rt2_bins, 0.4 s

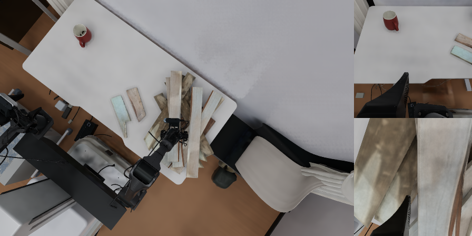R 357 -305 115, 1 1 -100, 56 -83 0, 91. L 87 314 343, 73 -3 -68, 0 -100 5, 100. Camera 356 -325 1443, 7 5 -100, 59 -81 0

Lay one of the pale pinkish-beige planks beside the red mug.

0 128 128 123 128 128 128 25 128 128 128 128 128 128 0
